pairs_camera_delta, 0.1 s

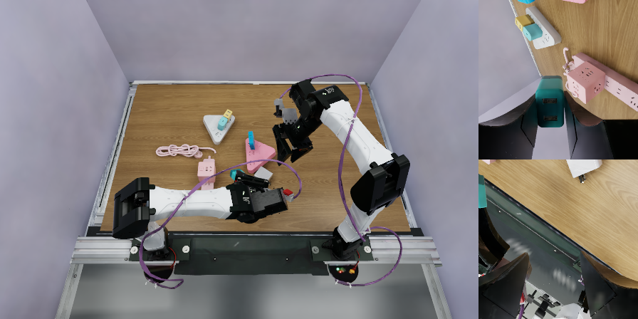R 150 -2 840, -44 52 73, 81 -12 57, 58. L 2 55 852, 6 -42 91, -17 89 42, 25. Camera 940, 0 -48 -88

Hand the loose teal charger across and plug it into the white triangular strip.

R: position x=+44 y=+6 z=-2 rotation rx=+4.3 ry=+0.4 rz=-6.0 grip=+1 | L: position x=-15 y=-11 z=+16 rotation rx=-4.3 ry=+4.5 rz=-9.7 grip=-25
